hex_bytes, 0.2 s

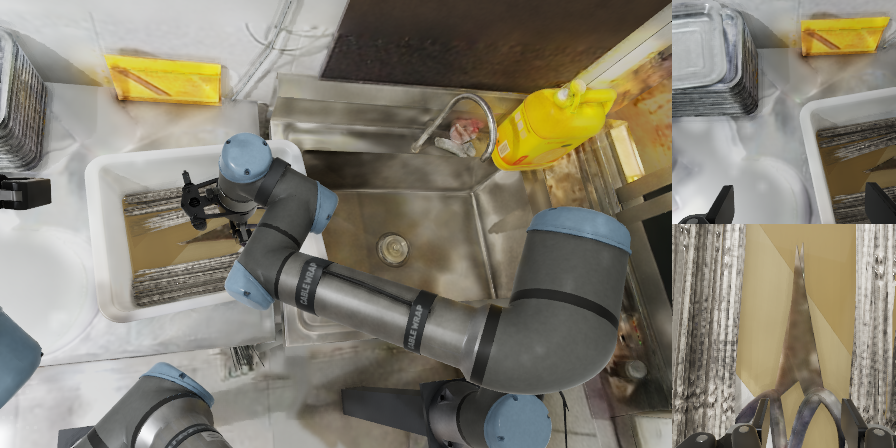R 34 898 309, 1 100 0, -34 0 94, 51. L -252 539 204, -5 88 47, 100 1 9, 88. Camera 955, 26 91 33, 96 -28 0

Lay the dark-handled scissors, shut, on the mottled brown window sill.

7F68047F2800800800685800800800800800800000
